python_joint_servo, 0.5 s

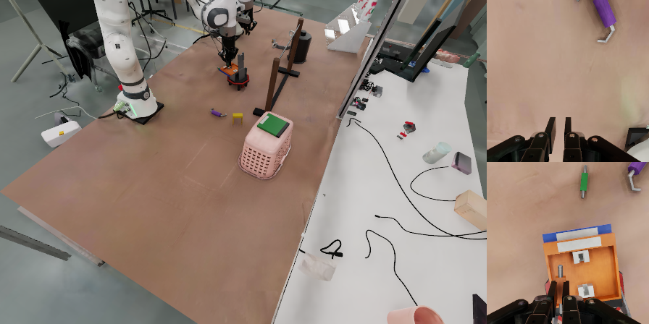R joints 50 11 10 -130 -5 142 -92, 273 -62 132, 2 0 -100, 41 91 1, 11. L joints -34 -16 -21 -153 6 126 33, 233 276 172, 0 27 -96, -100 0 0, 14. Camera 861 -1149 871, -22 54 -81, 89 44 6
right.servo_j([0.865, 0.198, 0.171, -2.273, -0.088, 2.478, -1.610])
right.gripper.move(0.011)
left.servo_j([-0.587, -0.273, -0.372, -2.676, 0.100, 2.191, 0.578])
left.gripper.move(0.014)

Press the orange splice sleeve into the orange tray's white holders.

right.servo_j([0.869, 0.263, 0.178, -2.190, -0.118, 2.455, -1.673])
right.gripper.move(0.000)
